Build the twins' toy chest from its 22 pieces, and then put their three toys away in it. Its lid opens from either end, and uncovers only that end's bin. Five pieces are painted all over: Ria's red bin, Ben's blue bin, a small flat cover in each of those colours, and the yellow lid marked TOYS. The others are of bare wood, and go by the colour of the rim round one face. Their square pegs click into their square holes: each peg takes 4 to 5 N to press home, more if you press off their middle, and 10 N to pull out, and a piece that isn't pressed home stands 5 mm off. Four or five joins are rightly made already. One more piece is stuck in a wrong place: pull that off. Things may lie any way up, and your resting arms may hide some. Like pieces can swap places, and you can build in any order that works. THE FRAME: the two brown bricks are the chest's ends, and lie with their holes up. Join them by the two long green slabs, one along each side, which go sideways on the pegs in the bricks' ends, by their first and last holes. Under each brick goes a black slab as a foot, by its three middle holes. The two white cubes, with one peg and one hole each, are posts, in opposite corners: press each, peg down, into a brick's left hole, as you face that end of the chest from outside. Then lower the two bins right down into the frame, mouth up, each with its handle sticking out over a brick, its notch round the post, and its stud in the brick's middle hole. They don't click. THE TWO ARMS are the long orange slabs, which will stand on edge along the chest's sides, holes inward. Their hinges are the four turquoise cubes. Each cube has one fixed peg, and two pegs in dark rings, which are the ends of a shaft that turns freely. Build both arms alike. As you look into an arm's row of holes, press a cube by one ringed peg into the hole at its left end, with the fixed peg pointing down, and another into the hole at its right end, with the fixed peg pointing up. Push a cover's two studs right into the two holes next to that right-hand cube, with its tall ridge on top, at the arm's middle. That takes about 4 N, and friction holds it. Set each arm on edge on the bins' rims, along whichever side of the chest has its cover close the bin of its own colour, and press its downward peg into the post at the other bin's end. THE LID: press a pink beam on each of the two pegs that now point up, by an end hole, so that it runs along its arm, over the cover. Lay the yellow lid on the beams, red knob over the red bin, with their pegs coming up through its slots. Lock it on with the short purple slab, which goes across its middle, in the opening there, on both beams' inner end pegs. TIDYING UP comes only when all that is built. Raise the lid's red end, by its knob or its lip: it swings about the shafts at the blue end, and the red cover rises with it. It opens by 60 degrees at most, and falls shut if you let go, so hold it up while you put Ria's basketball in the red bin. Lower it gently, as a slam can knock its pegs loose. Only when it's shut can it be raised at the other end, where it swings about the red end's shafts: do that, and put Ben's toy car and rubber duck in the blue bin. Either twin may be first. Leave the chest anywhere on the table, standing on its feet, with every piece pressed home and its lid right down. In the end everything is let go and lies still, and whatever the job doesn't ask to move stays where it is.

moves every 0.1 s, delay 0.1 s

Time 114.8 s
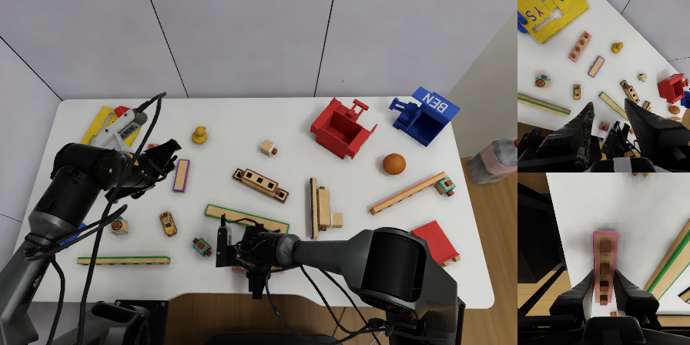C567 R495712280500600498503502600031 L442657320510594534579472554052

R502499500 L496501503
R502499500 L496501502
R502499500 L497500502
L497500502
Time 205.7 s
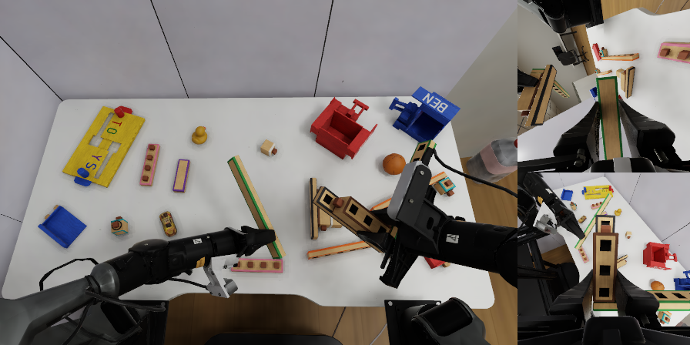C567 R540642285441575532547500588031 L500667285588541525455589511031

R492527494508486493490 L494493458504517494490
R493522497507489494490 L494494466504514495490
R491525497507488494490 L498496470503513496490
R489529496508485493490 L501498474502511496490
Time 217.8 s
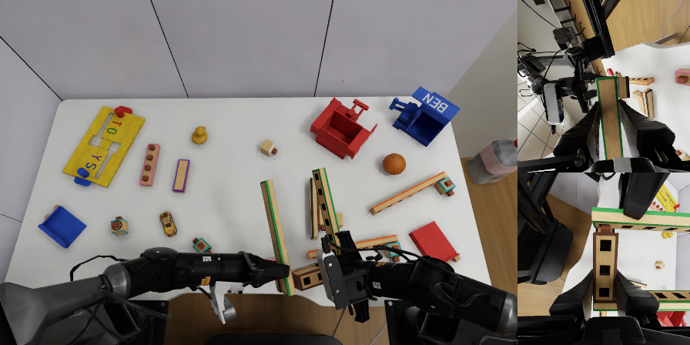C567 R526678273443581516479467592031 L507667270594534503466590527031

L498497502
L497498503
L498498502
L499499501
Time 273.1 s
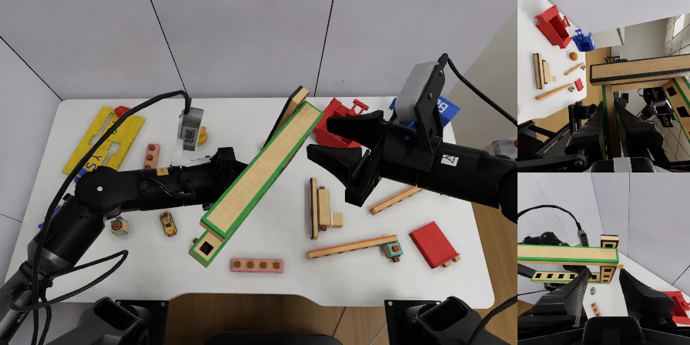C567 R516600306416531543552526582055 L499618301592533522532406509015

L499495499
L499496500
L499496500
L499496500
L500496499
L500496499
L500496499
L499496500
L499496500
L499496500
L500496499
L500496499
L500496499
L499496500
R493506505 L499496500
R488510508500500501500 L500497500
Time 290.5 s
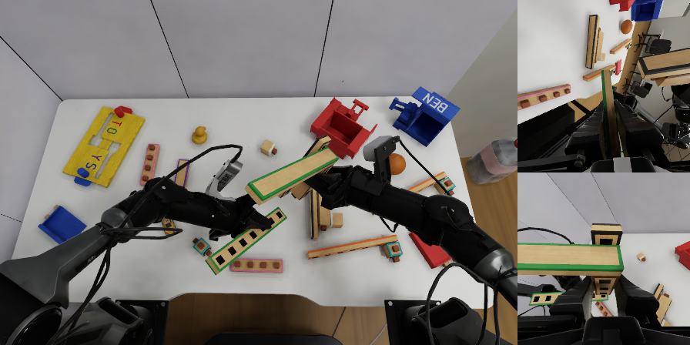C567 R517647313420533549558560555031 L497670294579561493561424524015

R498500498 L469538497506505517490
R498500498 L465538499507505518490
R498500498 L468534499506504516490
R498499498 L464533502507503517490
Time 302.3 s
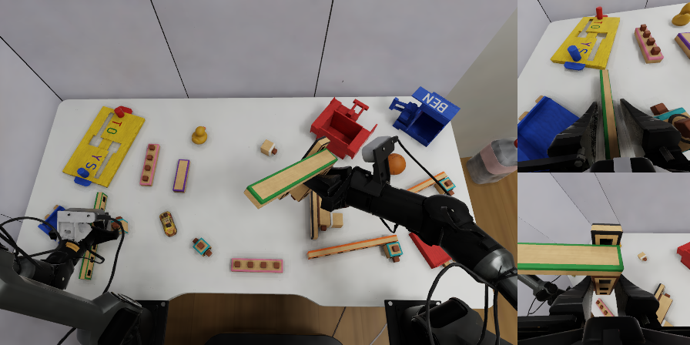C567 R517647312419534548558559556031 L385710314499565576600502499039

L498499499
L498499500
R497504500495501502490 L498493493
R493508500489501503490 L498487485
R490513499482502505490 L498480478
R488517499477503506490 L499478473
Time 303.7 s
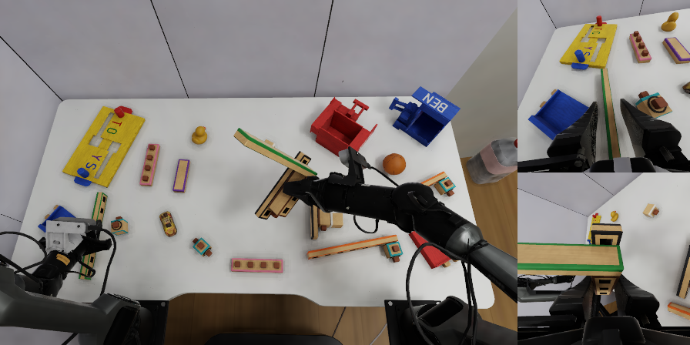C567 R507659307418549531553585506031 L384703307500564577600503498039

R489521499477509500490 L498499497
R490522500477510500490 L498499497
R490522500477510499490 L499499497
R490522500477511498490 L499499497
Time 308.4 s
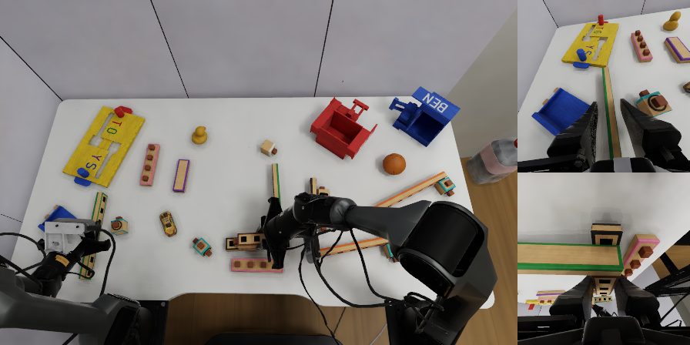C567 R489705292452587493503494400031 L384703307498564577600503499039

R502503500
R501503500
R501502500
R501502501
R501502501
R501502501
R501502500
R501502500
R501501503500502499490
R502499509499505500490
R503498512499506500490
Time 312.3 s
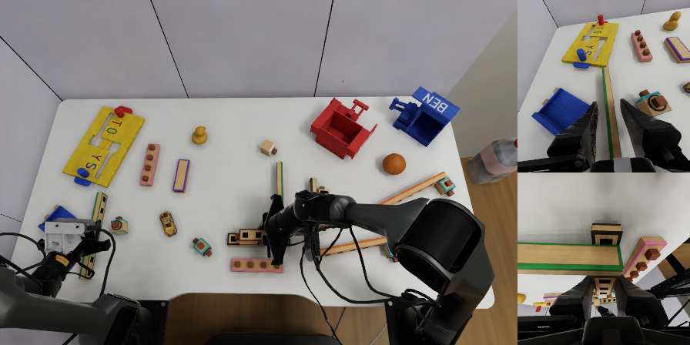C567 R490706295452588495498493400031 L384703307499564576600503499039

R500503501
R501503501
R501504500
R501503500
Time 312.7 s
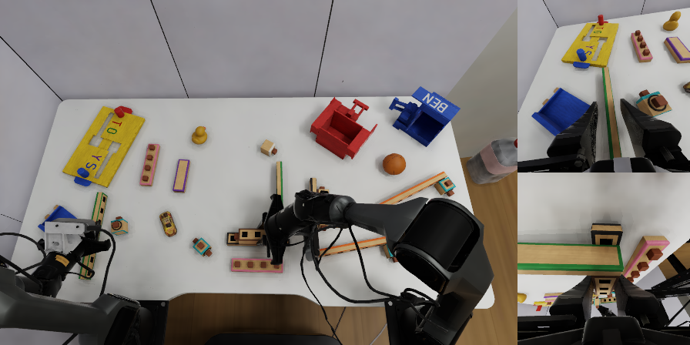C567 R490706295451587495498493400031 L384703307499564576600503499039

R501503500
R501503500
R501503500
R501503500
R501503500
R501503500
R501503500501501500525
R501503500501501500525
R502503500500500500520
R502502497
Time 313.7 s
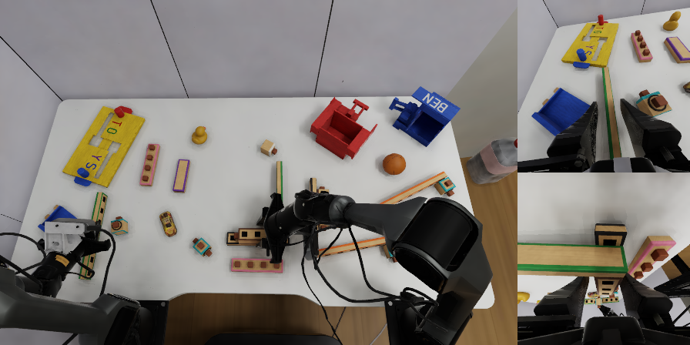C567 R489707297451587498496496400053 L384703307499564576600503499039

R502501496
R502500495
R502500495
R509486496
R517473498499500499500
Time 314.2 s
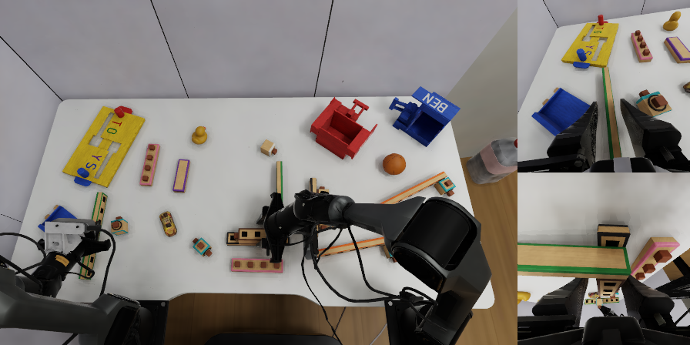C567 R489707297451587498497496400054 L384703307499564576600503499039

R527468504501500499500
R532470509503499498500
R535475513504499498500
R539483514504499497500
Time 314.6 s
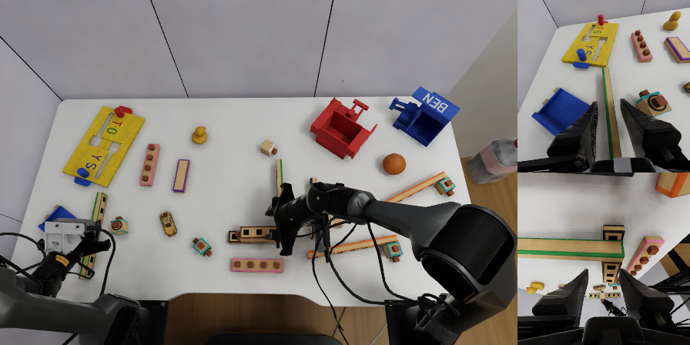C567 R496698301451587502495500400054 L384703307499564576600503499039

R542489512504500495500
R544494510503499494500
R545497506503499493500
R546499504502499492500
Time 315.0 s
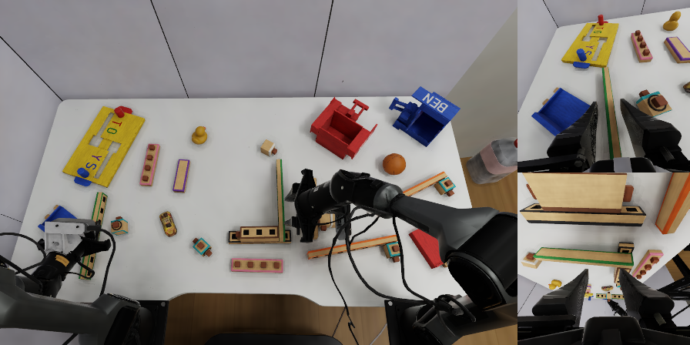C567 R509694309454588509493507400054 L384703307499564576600503499039

R547501501501498491500
R547506496499498491500
R545509492497498491500
R540510489496498492500
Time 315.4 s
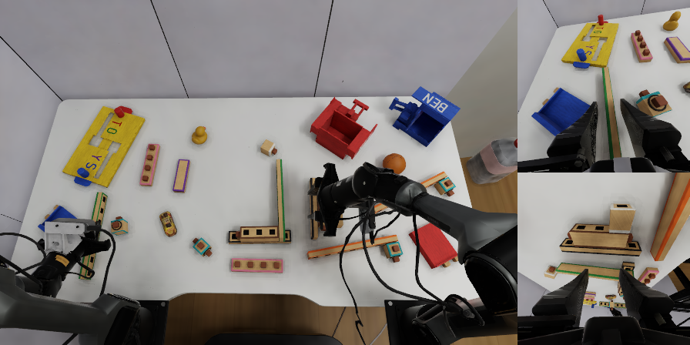C567 R523695312462592512492510401054 L384703307499564576600503499039

R531508489496498493500
R525507488496498494500
R521507487496498495500
R518506486495498496500
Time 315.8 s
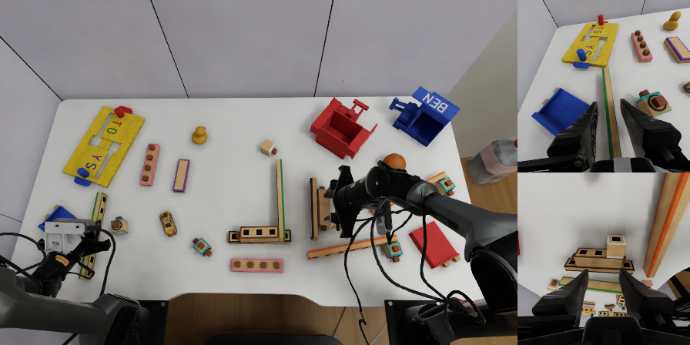C567 R533699311468594510493508401054 L384703307499564576600503499039

R515505487496498497500
R513504488496498497500
R511504488496498497500
R511503489496499497500
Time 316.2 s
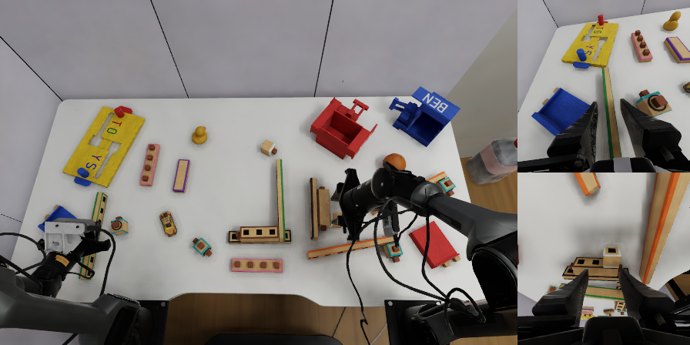C567 R537700310471595508493506400054 L384703307499564576600503499039

R511504488496499497500
R510504488496499497500
R508503489496499498500
R506501490497499499500
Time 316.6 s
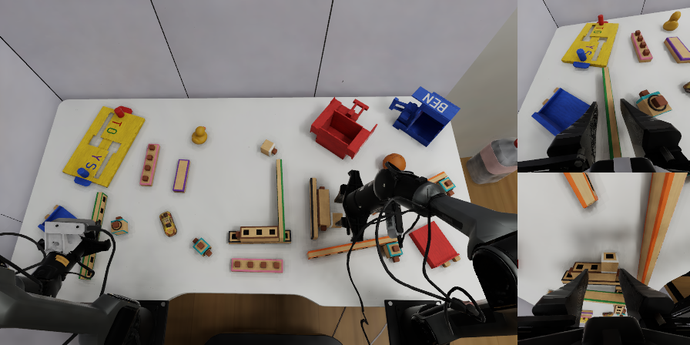C567 R539702309472596507493506400054 L384703307499564576600503499039

R504501491497499499500
R503501491497498499500
R502500491497498499500
R502500491497499499500
R502500491497499499500
R502500492497499499500
R502500492497499499500
R502500491497499499500
R502500492497499499500
R503500492497498499500
R503500492497498499500
R502500492497498499500
R502500492497499499500
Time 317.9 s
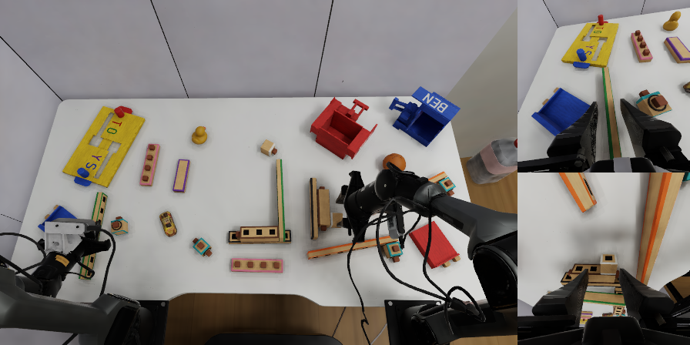C567 R540702309473596506494505400054 L384703307499564576600503499039

R502500492
R502500492
R502500492
R502500492
R502500492
R502500493
R502499495
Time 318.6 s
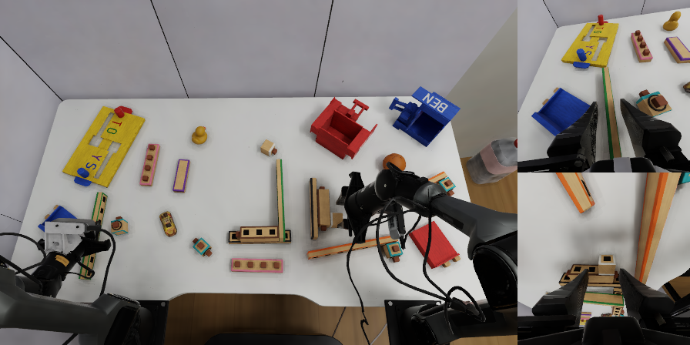C567 R540702308473596505495504400054 L384703307499564576600503499039

R501499498
hold
hold
hold
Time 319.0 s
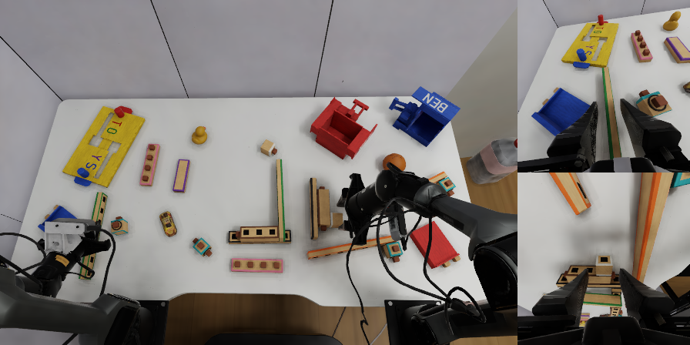C567 R540702306474596503495502400054 L384703307499564576600503499039

R497507500
R494515500
R493522501
R492525502
R493521503
R495517504
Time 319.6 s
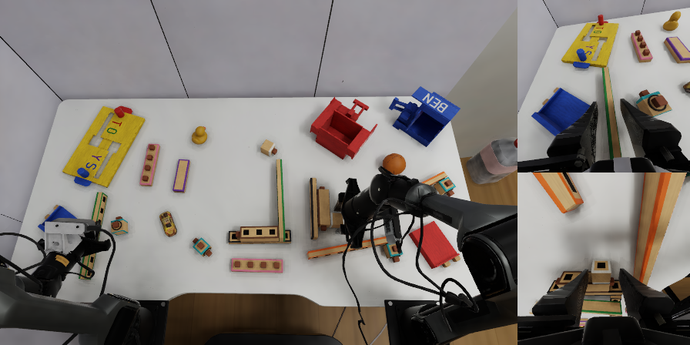C567 R539708305474597502495500400054 L384703307499564576600503499039

R496512503
R497509503
R498506502
R498504502
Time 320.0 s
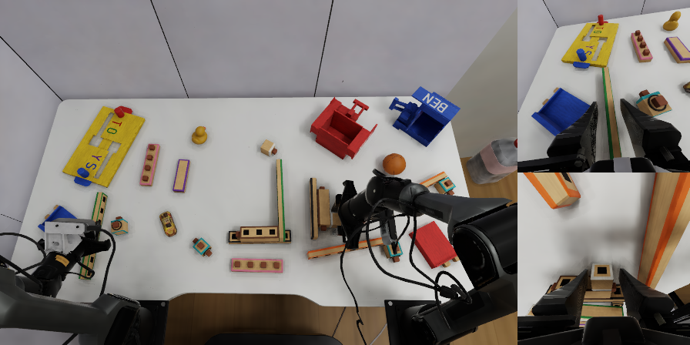C567 R538711306474597502495501400054 L384703307499564576600503499039

R499503502500500500460
R499503502500500499460
R499503502501500500460
R499503503501500500470
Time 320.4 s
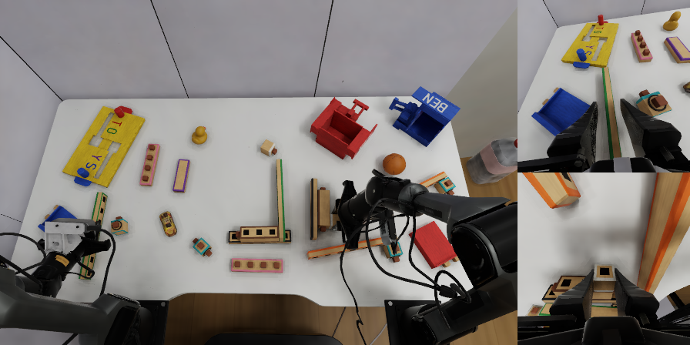C567 R538711306474597502495501400031 L384703307499564576600503499039

R499503503501500500471
R499503502501500500471
R498488504502499500490 L499491508499499505500
R498472505504498501490 L498481515499497511500
R497468509508494502490 L495472522500494514500
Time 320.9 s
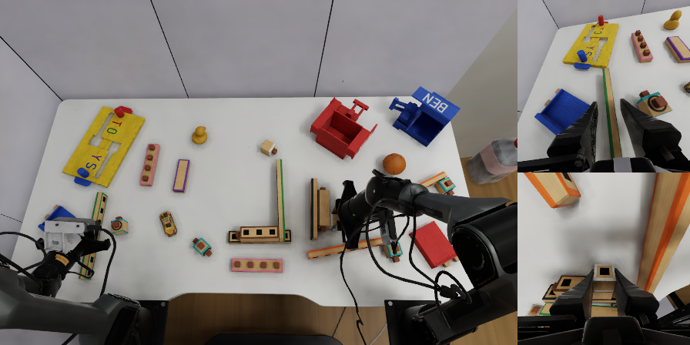C567 R538710306474597503495501400031 L384701308496565576600507499039

R495470514512490503490 L491468525501491515500
R494477515512490504490 L489471522501491513500
R494480515513489504490 L489471524501490510500
R493481515514489503490 L489470527501489508500
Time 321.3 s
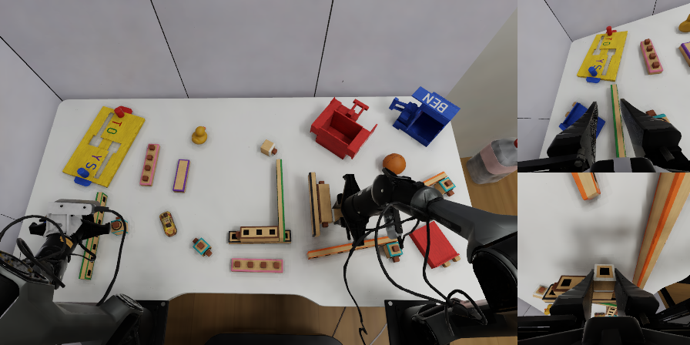C567 R538702307471595508505510401031 L382692314481564575597522505039

R493482515514489503490 L488467530502489507500
R493483514514490502490 L495467532502490503500
R494484514515490502490 L504468533501491500500
R494485514516490502490 L510469534501492498500
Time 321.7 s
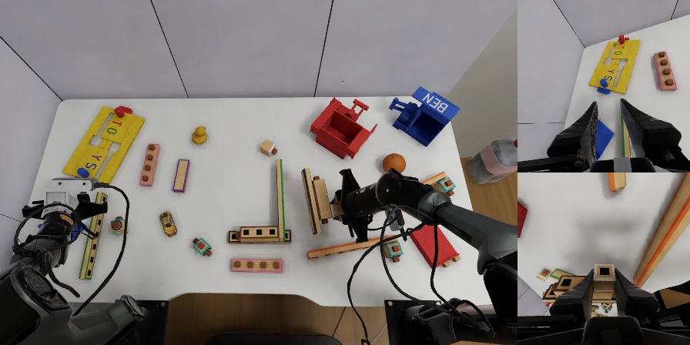C567 R536697309467593515517522404031 L380683323470562572595529514039

R493485513516489501490 L518473531500494495500
R492485513515489500490 L526477529499497494500
R492485512515489500490 L532480528498499492500
R494489510512493500490 L523485520499500494500
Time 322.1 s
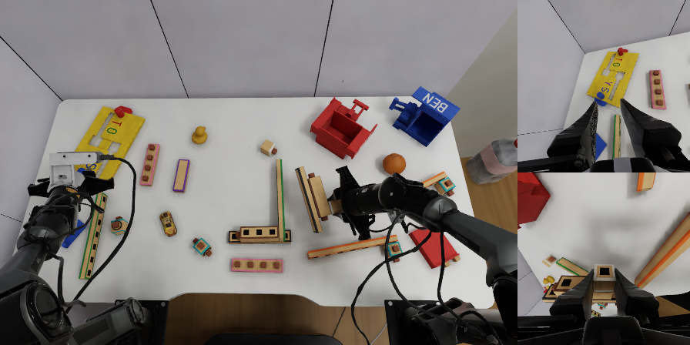C567 R535694311464590523529534411031 L386676333469565569595526518039

R494489510512493500490 L526487516499501494500
R493488510513493500490 L532488516498503493500
R492487511514491499490 L540487518497505492500
R494489510512494500490 L529488514498504494500
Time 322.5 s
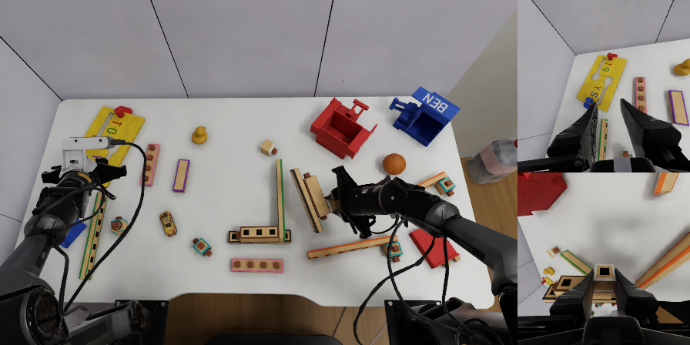C567 R533692311461588528538542418031 L395674338475570567597520516039

R493489510512493499490 L531490511498505495500
R492488509513492499490 L537490509497507495500
R491487510514491498490 L544489510497508494500
R493489509512494499490 L532490508498506495500
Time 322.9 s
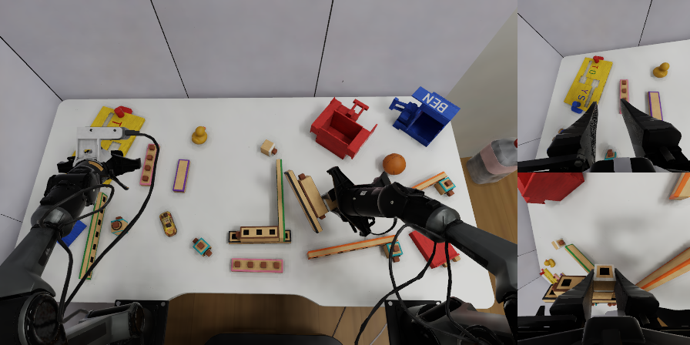C567 R532690312460586532546549426031 L406672341483574565599514509039

R493489509512494499490 L533490505498507495500
R492489509513492498490 L538489503498509496500
R490488509515491497490 L546488502497510495500
R492489509512494498490 L534489502499507496500
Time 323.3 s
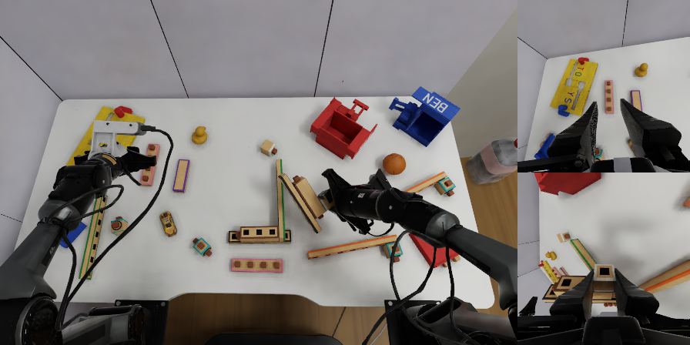C567 R530689312458583536554555436031 L417671341492577563600510501039

R492489508512494499490 L533488499499507496500
R491488508513492498490 L538488496498509495500
R489487508515490497490 L545486494498511494500
R492489508512494498490 L534488497499509496500
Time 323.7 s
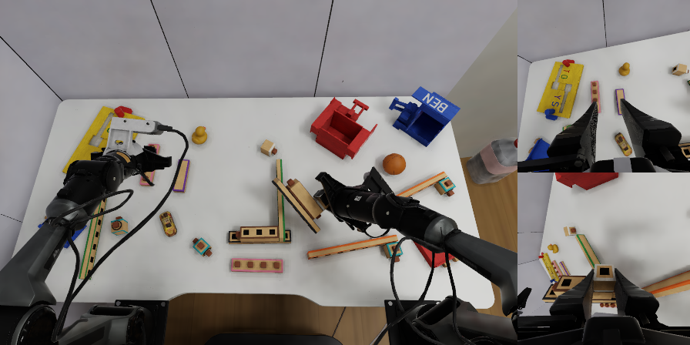C567 R527688312456581540561559447031 L429670340501580561600505492039

R491489508513495498490 L533488494499509496500
R490488508514494498490 L537487491499510496500
R488486508515492498490 L544485488498513496500
R491487508513494499490 L533487492499510497500
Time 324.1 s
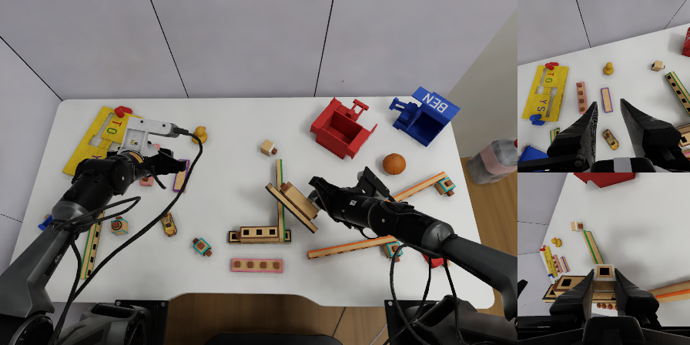C567 R524687312455578544567562459031 L440668337510581557598501482039

R490487508513493499490 L532487489499510497500
R488487507514493499490 L535487485499511496500
R486486507516492498490 L541485481499513496500
R491488507513495499490 L531487487500510497500
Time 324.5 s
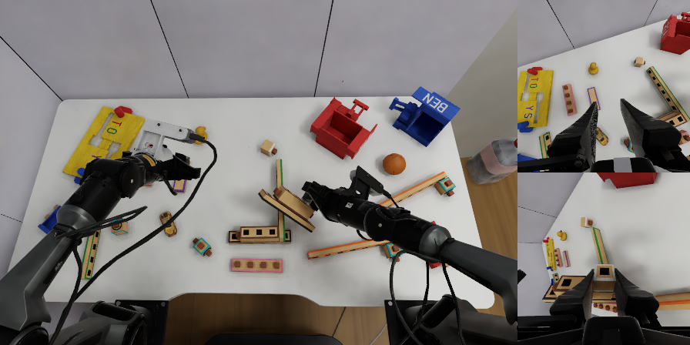C567 R521685312452574547572564472031 L450666333518583553596498471039

R490487507513495500490 L530487484500511497500
R488486506514493500490 L532486480500512496500
R484483506516491500490 L538484475499514496500
R487485507513494501490 L528487482500511496500
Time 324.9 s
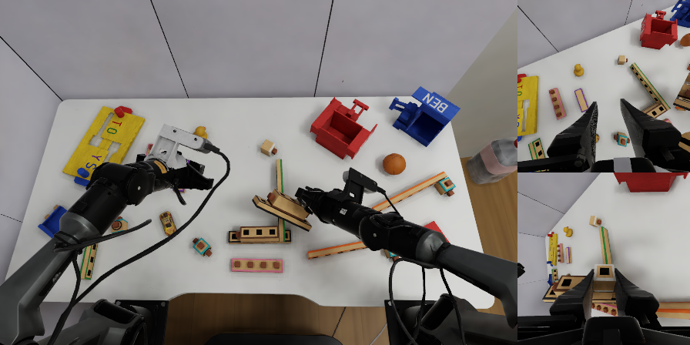C567 R518684312451570551575564485031 L459664327527583549591495460039

R485484506514494501490 L526488479499511497500
R482483504515493502490 L528486475500513496500
R480481504516492502490 L533486468499515496500
R485484505513495502490 L525488477499511497500
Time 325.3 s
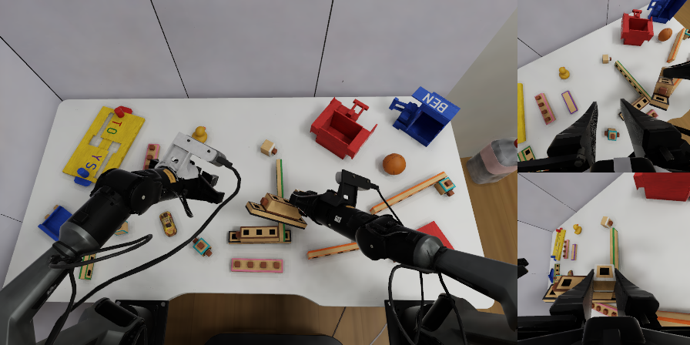C567 R514681311446564554576565499031 L468661319535583545586492449039

R483483504513494502490 L523489475499511497500
R481482502515493502490 L523488470499513497500
R478480501516492503490 L527486464499516496500
R483483503513494502490 L520490473499512497500
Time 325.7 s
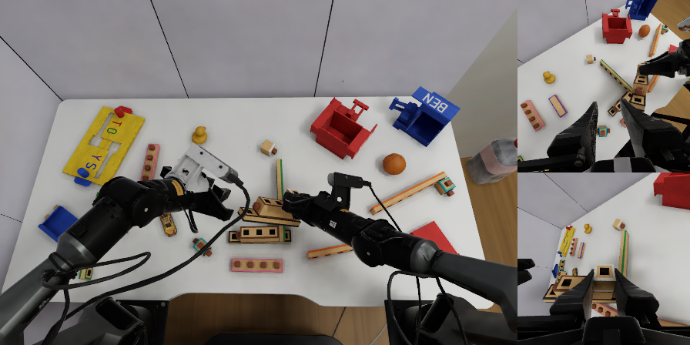C567 R509678310441558556575565512031 L475658311542582539578489439039

R481481502514494503490 L517491474499511497500
R480480501514493504490 L515492474500511497500
R479478500515493505490 L515492472499511497500
R481479500513494505490 L513494475499510498500
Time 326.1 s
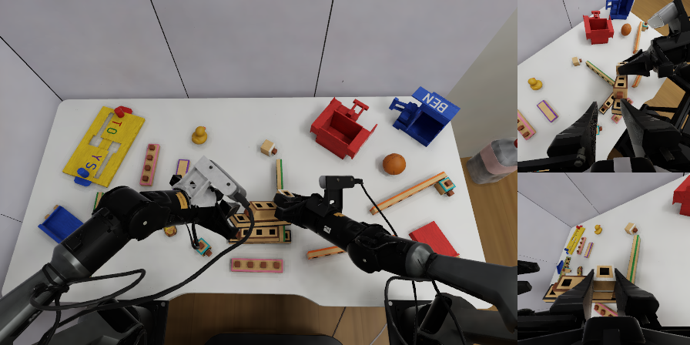C567 R504675309436551557573564525031 L480656303548581533570487430039

R483480500512495505490 L509495483499507498500
R485482501510496505490 L506497490500504499500
R487483501510497505490 L505497494
R488483502509497505490 L504498496
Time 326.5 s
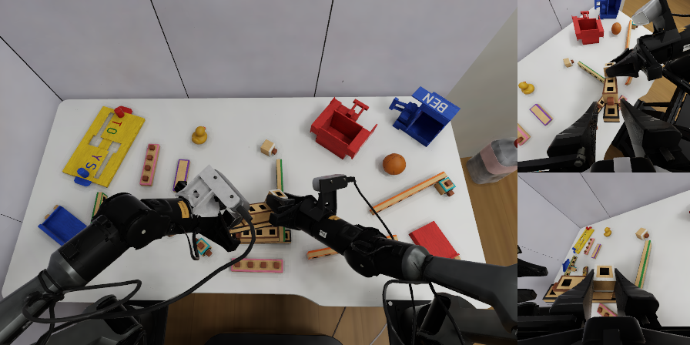C567 R500672308431544557569564534031 L483655298551581530566486426039

R489483502508498505490 L503497498
R489484502508498504490 L502497498
R489484501508498505490 L503497498
R490485502507498504490 L503498498
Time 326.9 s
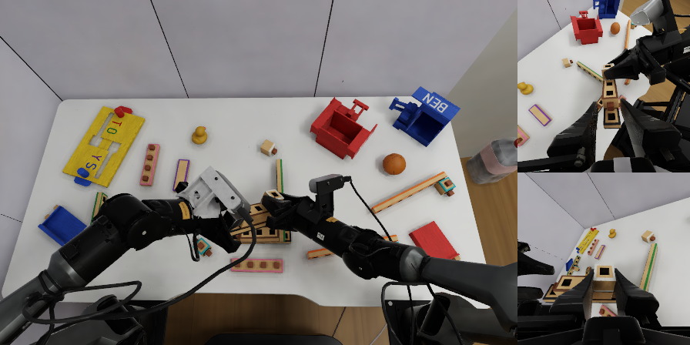C567 R498670308429541557567564539031 L483655298551581529565485426039

R493486504506499504490 L503498498
R494487504505500504490 L502498498
R495488504505500504490 L502497498
R495488504505500504490 L502497498
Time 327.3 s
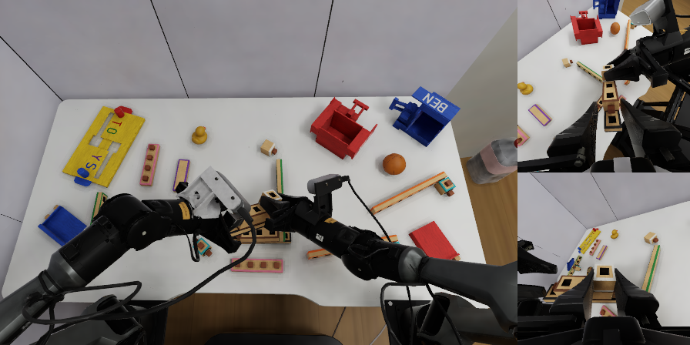C567 R497669307428539557566563541031 L483655298551581529565485426039

R495488504504500504490 L502498499
R495489504504500504490 L503498499
R495489504504500504490 L502498499
R496489504504501503490 L502498499
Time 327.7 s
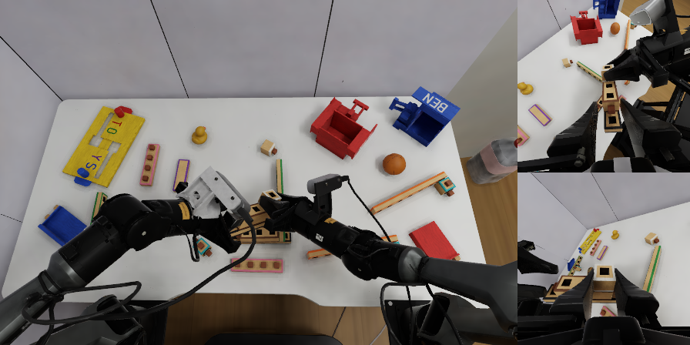C567 R497669307427538557566563541031 L483655298551581529565485426039

R496489505504501504490 L502498499
R496489505504501504490 L502498499
R496489505504501504490 L502498499
R496489505504501504490 L502498499
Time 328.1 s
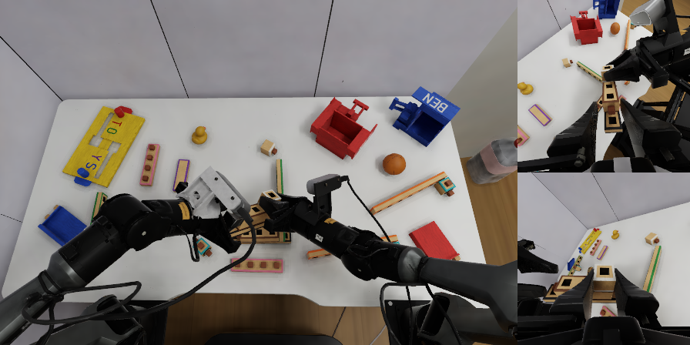C567 R497669307427538557566563542031 L483655298551581529565485426039

R496489505504501504490 L502498499
R497489505503501504490 L502498499
R496489505503501504490 L502498499
R496489505503501504490 L502498499
R497489505504501503490 L501498500
R497489505504501503490 L501498500
R496489505504501503490 L501498500
